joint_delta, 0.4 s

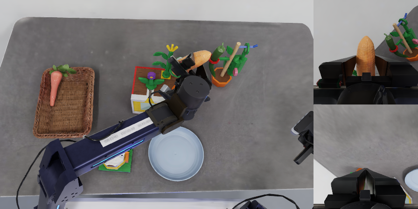R joints -41 68 78 -76 -19 -83, 225 -419 237, 47 0 -88, -64 69 -34, 0. L joints -57 115 102 0 -41 -146, 417 -124 301, 94 -26 -21, -33 -68 -66, 39. Camera 11 10 865, 43 -3 -90, 0 -100 4

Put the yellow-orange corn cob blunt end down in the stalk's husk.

R501500501500501502500 L537602576599554395461
